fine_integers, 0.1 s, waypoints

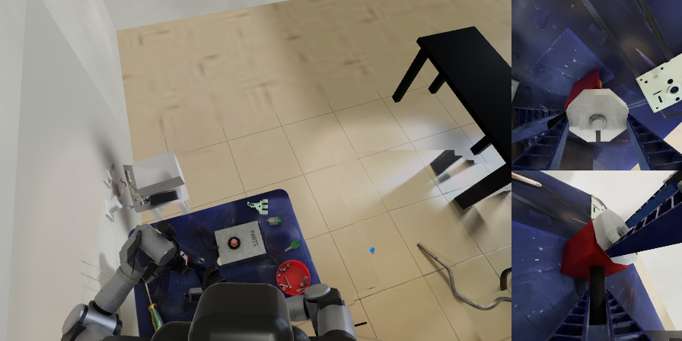R 295 172 44, 56 73 -40, 69 -14 70, 20. L 310 236 86, 0 0 -100, 70 72 -1, 68. Camera 73 -40 1272, 46 0 -89, 1 -100 1
29470,17193,4411,-16300,-20421,-17064,2014,30957,23551,8576,-11783,-29115,88,6789

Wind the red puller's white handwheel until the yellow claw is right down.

29437,17191,4393,-16297,-20371,-17083,0,30933,23558,8612,-11914,-29064,67,8400
